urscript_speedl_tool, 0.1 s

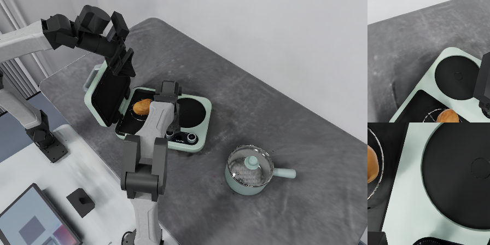R -54 841 527, -1 91 41, 100 1 -1, 29. L -187 636 658, 70 65 28, 37 -1 -93, 70. Camera 918, 0 83 56, 100 0 0

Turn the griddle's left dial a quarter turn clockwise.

speedl(in_tool([0.000, -0.001, 0.000, -0.29, 0.01, 0.64]), a=5) # right
rq_move(255) # right
speedl(in_tool([0.000, 0.000, 0.000, 0.00, 0.00, 0.00]), a=5) # left
rq_move(13) # left
